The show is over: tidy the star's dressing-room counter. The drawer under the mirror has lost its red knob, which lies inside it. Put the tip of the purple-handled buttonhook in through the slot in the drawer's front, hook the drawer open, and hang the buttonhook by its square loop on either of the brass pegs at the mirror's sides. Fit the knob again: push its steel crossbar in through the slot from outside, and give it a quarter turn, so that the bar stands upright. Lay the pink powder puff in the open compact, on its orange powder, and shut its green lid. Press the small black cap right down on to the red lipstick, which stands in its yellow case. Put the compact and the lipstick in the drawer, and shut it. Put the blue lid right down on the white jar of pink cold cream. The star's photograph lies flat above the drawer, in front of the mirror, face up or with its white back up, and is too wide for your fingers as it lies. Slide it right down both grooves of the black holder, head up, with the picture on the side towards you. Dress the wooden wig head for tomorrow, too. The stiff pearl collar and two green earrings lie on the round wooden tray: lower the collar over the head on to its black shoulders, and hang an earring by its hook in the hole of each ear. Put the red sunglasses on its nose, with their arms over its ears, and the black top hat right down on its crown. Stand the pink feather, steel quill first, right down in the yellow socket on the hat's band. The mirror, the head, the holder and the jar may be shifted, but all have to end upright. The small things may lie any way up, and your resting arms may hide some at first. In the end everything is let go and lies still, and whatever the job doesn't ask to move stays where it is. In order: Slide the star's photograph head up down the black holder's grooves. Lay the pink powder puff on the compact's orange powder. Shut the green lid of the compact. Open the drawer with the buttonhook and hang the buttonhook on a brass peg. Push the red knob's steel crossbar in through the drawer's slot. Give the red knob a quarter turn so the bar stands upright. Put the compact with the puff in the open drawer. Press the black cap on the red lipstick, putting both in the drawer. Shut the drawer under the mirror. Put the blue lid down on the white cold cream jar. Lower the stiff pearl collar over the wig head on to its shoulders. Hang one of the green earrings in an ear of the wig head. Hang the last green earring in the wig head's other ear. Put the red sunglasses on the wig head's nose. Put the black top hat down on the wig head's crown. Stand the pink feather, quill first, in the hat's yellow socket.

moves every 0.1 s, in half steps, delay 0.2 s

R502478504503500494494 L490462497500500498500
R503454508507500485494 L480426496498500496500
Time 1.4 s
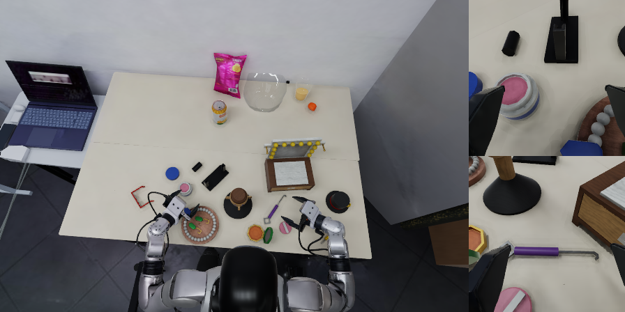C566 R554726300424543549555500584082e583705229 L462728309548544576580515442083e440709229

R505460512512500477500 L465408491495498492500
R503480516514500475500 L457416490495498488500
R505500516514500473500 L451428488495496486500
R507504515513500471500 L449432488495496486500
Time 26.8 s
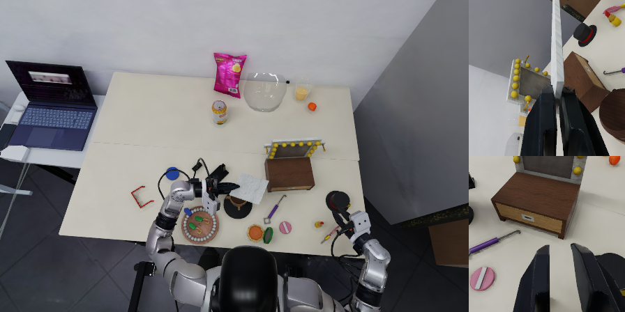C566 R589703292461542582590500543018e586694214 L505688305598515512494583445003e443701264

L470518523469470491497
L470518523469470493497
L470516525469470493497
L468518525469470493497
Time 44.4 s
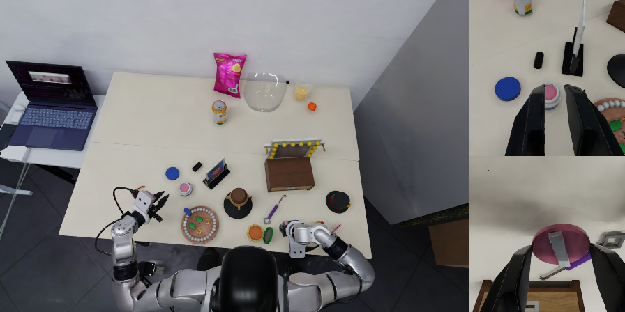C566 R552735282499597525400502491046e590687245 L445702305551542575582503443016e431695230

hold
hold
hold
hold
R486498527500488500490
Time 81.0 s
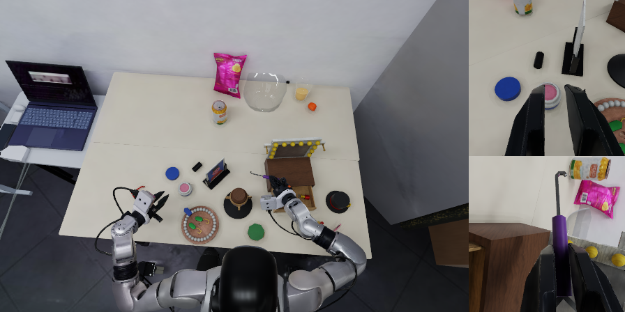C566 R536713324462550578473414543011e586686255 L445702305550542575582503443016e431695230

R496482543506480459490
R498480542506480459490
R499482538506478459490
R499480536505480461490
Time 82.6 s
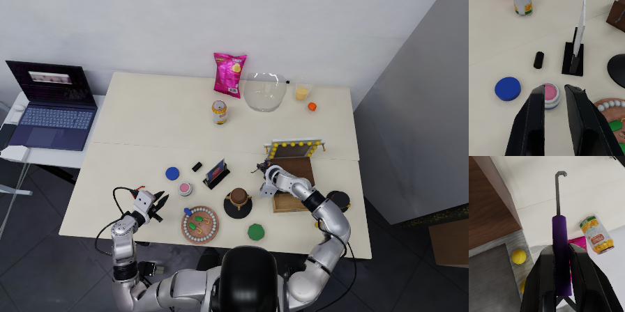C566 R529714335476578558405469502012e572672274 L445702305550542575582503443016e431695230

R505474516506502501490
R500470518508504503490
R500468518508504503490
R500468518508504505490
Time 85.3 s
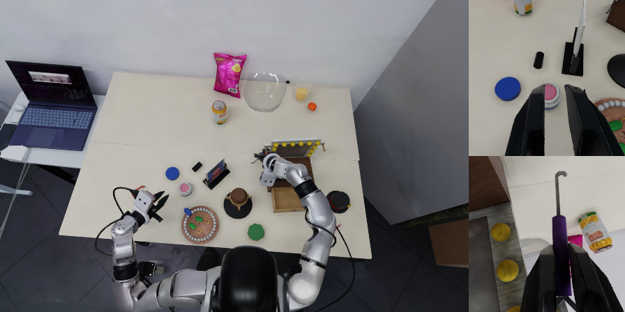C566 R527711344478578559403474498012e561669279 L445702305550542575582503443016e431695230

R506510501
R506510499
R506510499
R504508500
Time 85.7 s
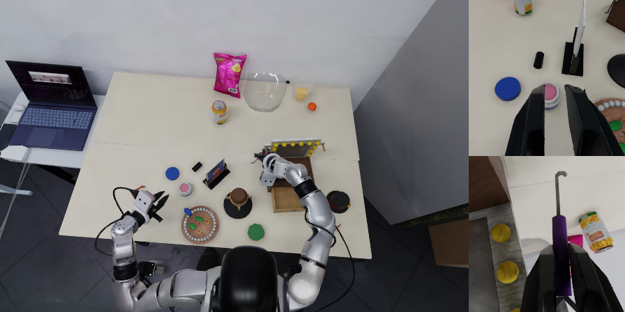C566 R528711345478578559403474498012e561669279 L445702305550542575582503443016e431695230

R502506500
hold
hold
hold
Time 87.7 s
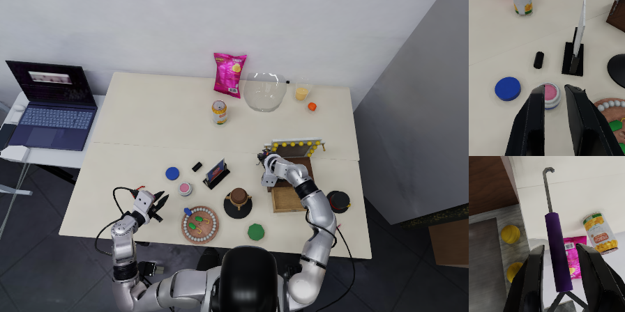C566 R531711344481579559403477500026e563669278 L445702305550542575582503443016e431695230

R506484427491524511500
R510502429487532511500
R517510438485538511500
R521510444485540511500
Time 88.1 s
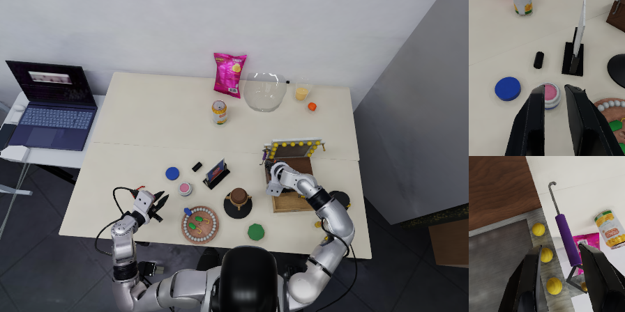C566 R536708333487581557404476513030e573668272 L445702305550542575582503443016e431695230

R524510450487540511500
R526512452487540511500
R526512456487540509500
R528512457485542509500
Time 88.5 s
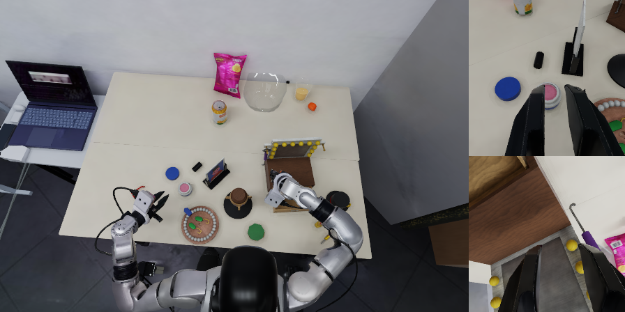C566 R541711324497586551411474538030e579670268 L445702305550542575582503443016e431695230

R531512461485542509500
R533514463485542509500
R533514469487542509500
R532516471487542509500
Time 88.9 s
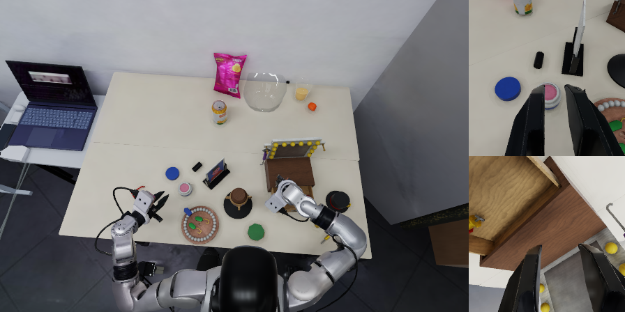C566 R547714317505590542425475562030e581671265 L445702305550542575582503443016e431695230

R534516475487542509500
R534516477485542509500
R536516479485542509500
R537516483485542509500
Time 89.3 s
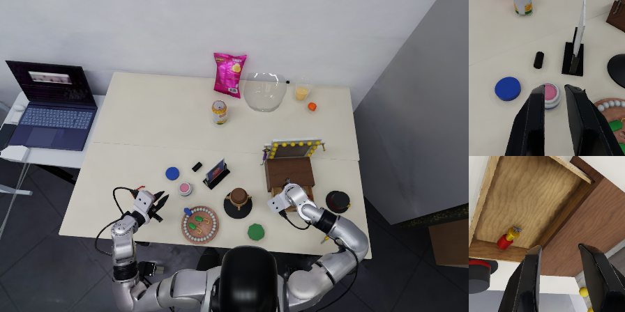C566 R553717313511594532444479580030e583672264 L445702305550542575582503443016e431695230

R539516487485544507500
R539516490485544507500e500492500
R539518492485544507500e498490502
R541522492483544508500
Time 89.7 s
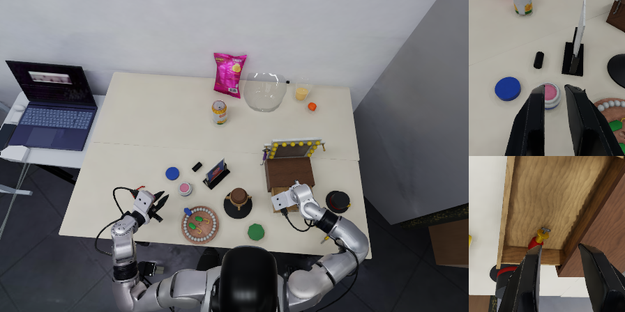C566 R559720310513597520467485593030e583673263 L445702305550542575582503443016e431695230

R542524496485542507500
R534518501487538507500
R528514500488530505500
R520510502490522505500
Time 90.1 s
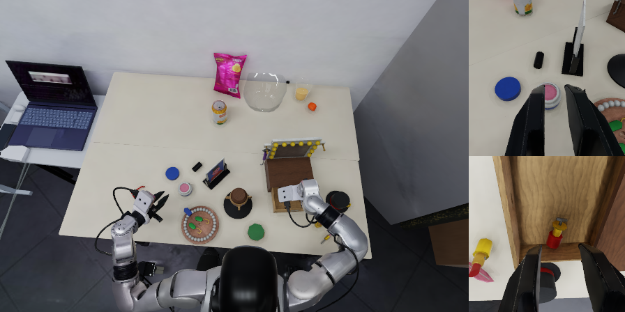C566 R566724310513599508492493599030e582673264 L445702305550542575582503443016e431695230

R518508504492518505500
R515508507494514505500e491490511
R515508507494514503500e491488511
R512508505494514503500
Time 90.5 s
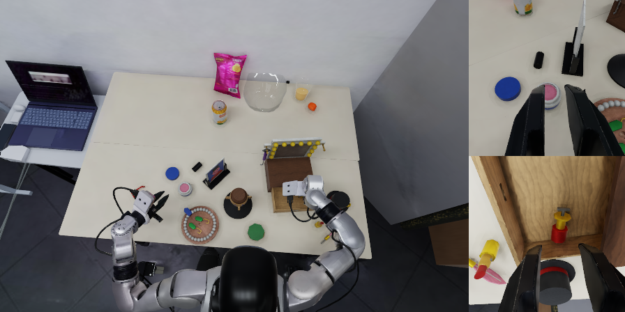C566 R570725311511599502506498600030e581673266 L445702305550542575582503443016e431695230

R514512505492514503500
R510504505496508502500
R506500503
hold
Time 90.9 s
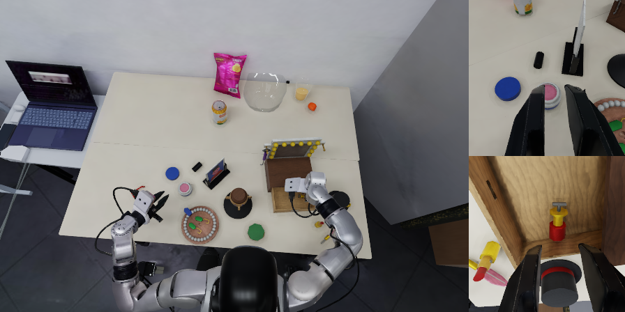C566 R573727312510599498514501599030e579672267 L445702305550542575582503443016e431695230

hold
hold
hold
R502520500
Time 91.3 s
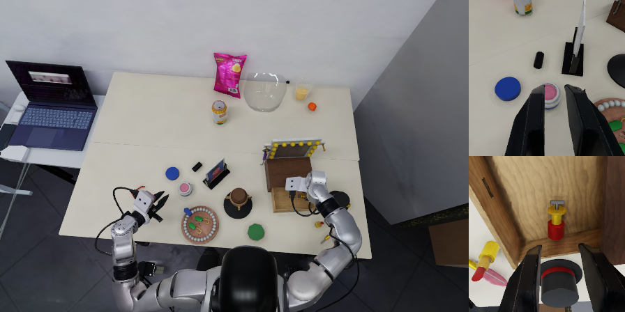C566 R573727313510599497515502599030e579673268 L445702305550542575582503443016e431695230

R504544498
R504554498
R504546500
R504534502
R504530500
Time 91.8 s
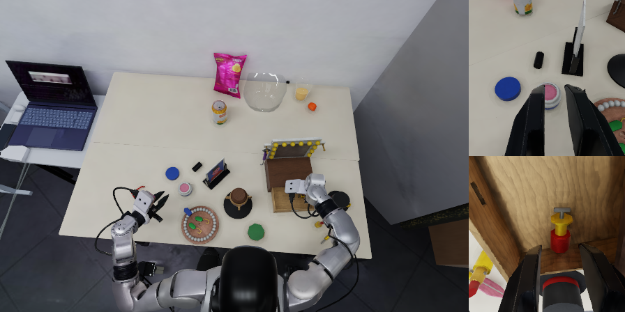C566 R574733312510599497515502599030e579676268 L445702305550542575582503443016e431695230

R500518500
R500510498
R500504498
R500504498
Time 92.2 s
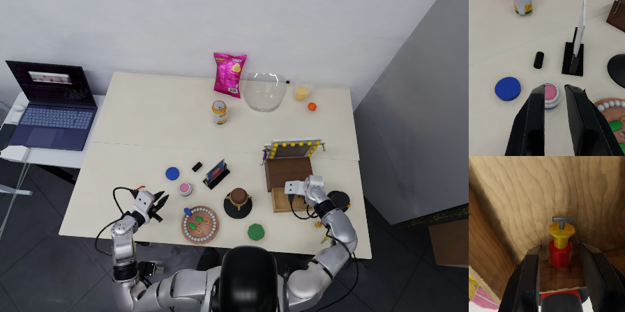C566 R574737312510599497515501599030e578678268 L445702305550542575582503443016e431695230

R500504498498500500469
R500504498498500500469
R500504498498500500482
R500502498500500500483
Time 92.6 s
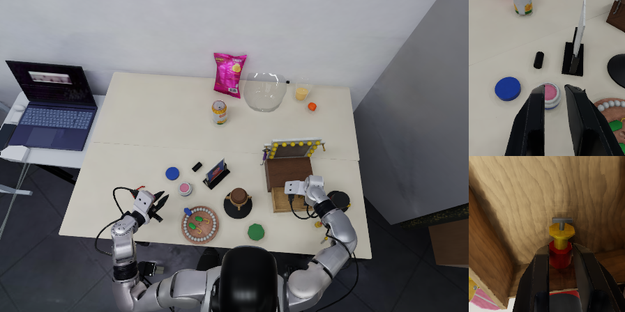C566 R574737312510599497515501599018e578678268 L445702305550542575582503443016e431695230

R500502498500500500483
R500502498500500500483
R500484498
R500464498
R498436498
R498416502
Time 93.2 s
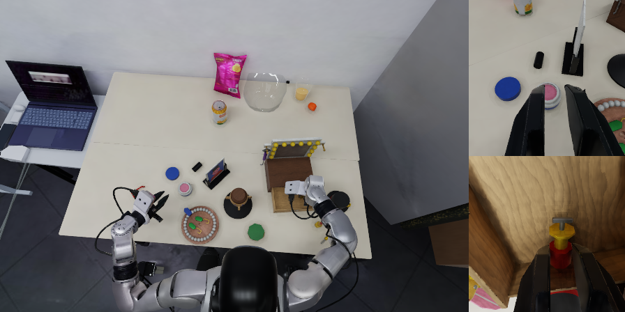C566 R575736312510599497515502599017e579677268 L445702305550542575582503443016e431695230

R498440502
R496472502
R496492502
R496492504
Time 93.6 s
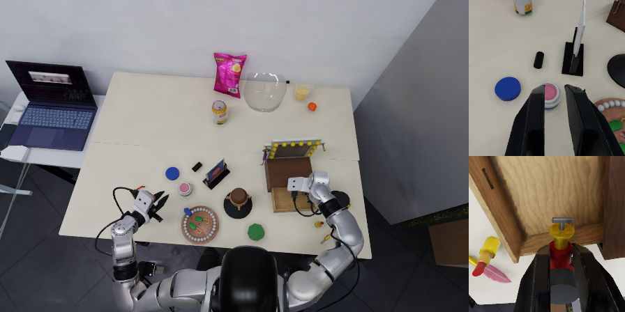C566 R575726312510599496515502599017e580672267 L445702305550542575582503443016e431695230

R496492504
R496492504
R496492504
R498494504
R500496502
hold
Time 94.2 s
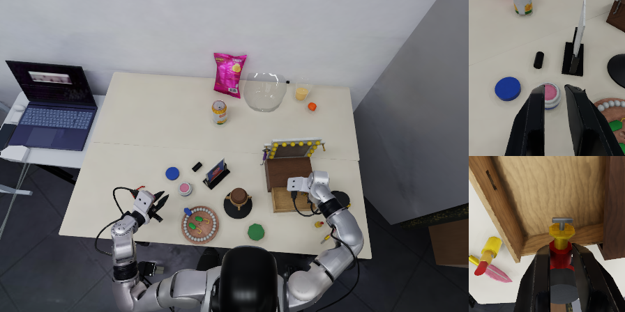C566 R574726312509599496515502599017e580672267 L445702305550542575582503443016e431695230

hold
hold
hold
R492488475500506504490
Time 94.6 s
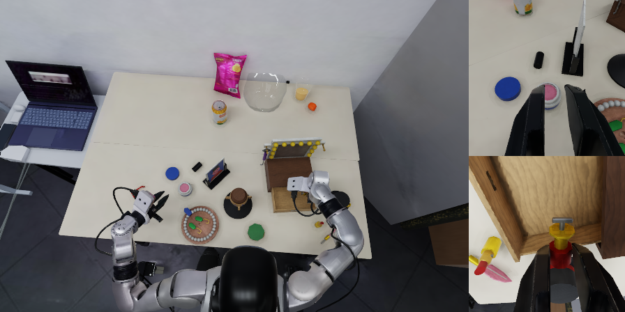C566 R574725312509600497515502599017e580671266 L445702305550542575582503443016e431695230

R483476449503512510490
R474468428503516514490
R465490423503514516490
R463508419501516516490
R465520417502516518490
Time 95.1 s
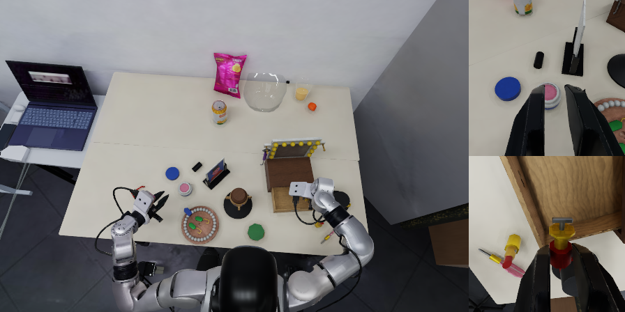C566 R573721304505600499523500597017e585669260 L445702305550542575582503443016e431695230

R473512446503510512490
R476524452503508512490
R474536450503510512490
R474550432501514514490
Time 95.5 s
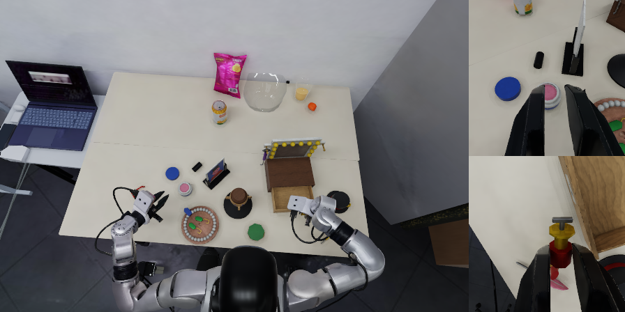C566 R569723292497600501531500595017e589669252 L445702305550542575582503443016e431695230

R478530456503508510490
R481536462503508508490
R485542467503508508490
R486552457497508508490
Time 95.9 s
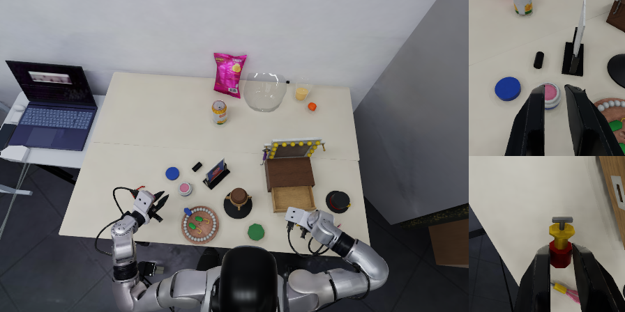C566 R566730283491600503537500593017e591671247 L445702305550542575582503443016e431695230

R485542469501506508490
R486530477501504506490
R488528483
R493528489
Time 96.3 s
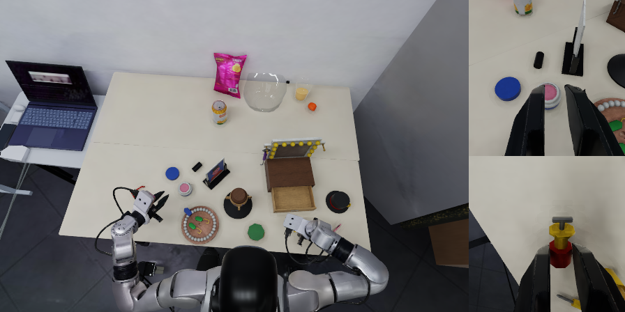C566 R564737278488599505542500591017e591673244 L445702305550542575582503443016e431695230

R495528488
R503526488
R501524488
R501520486
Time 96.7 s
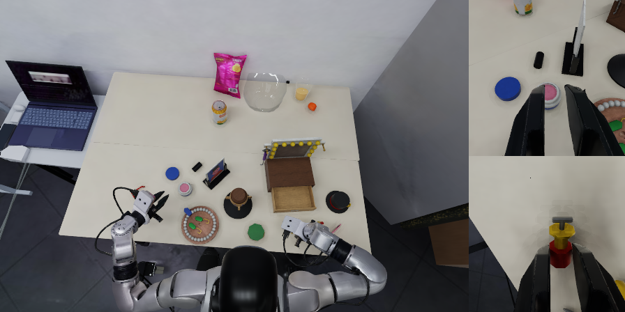C566 R563740278487599506542500591017e592675244 L445702305550542575582503443016e431695230

R501514488
R501510488
R501510486
R501510486494500501514
